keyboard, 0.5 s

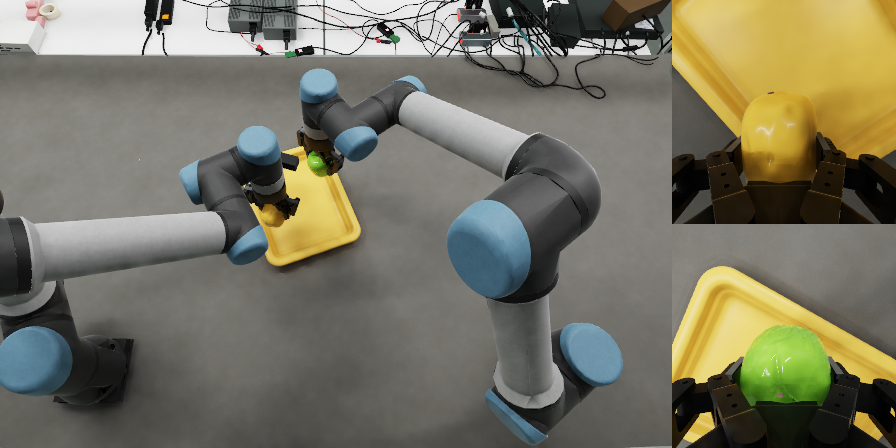R -24 907 575, 0 100 0, 76 0 -65, 62. L -138 922 441, -1 100 -1, 96 1 -29, 51. Camera 1027, 2 91 40, 100 -2 0

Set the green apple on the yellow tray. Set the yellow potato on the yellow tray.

R> a27 f19 w12 x40 L> d25 f19 s11 x40
